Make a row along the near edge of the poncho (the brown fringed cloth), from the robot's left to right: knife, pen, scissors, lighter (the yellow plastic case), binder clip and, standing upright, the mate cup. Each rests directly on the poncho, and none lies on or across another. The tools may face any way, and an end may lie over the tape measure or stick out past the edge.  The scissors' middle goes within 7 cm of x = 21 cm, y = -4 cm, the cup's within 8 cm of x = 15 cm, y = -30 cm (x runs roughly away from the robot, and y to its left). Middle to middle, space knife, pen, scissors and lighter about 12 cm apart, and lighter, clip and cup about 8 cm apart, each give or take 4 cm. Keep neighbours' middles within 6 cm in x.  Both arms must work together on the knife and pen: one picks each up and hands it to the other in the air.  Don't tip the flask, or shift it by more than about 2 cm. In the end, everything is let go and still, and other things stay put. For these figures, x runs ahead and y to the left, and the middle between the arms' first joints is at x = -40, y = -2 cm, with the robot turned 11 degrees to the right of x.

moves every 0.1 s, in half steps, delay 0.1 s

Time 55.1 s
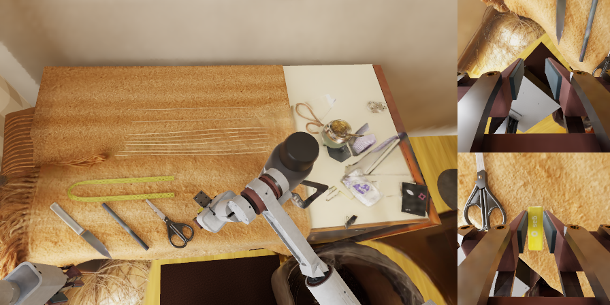C565 R498687287481596519568499574020e579628216 L435659242500600500565500576029e423647190

R496502498
hold
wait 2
R502508502
R502518502
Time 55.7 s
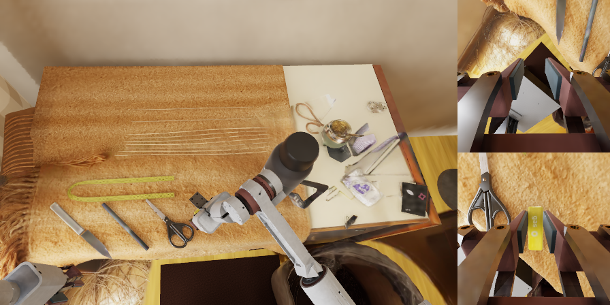C565 R497688287481596518568500573020e577628216 L435659242500600500565500576029e423647190

R500520500
R500514500
R500508498500500500529
R500502498500500500529
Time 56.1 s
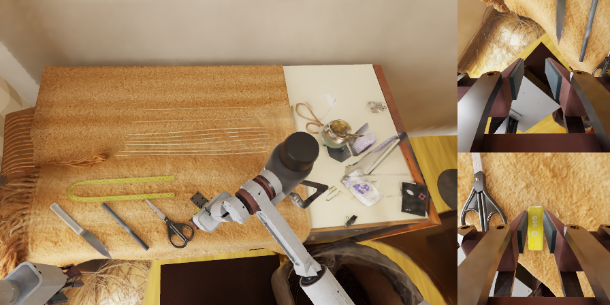C565 R497691288481596518569500572022e577628216 L435659242500600500565500576029e423647190

R500500500500500500525
R500500500500500500508
hold
hold
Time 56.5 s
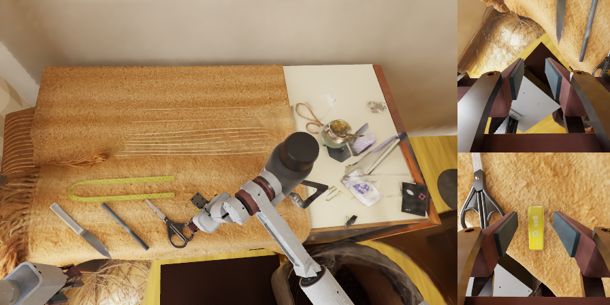C565 R497691288481596518569500573047e577628216 L435659242500600500565500576029e423647190

hold
R500476500
R500452500
R524448484500482500500
R545450466500466500500
R560458459500464500500
